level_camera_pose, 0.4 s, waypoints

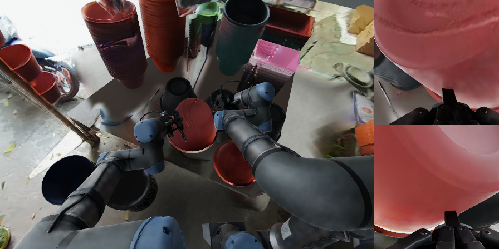R 156 749 490, -54 81 23, -33 -46 83, 0. L -61 748 407, 23 81 54, 33 46 -83, 0. Camera 1070, 2 88 47, 100 -2 0
R539687372446581523467454583000 L485687352523581554533546417000

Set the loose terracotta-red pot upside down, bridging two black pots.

R539684374445580523468454583000 L486684353524581554533546417000
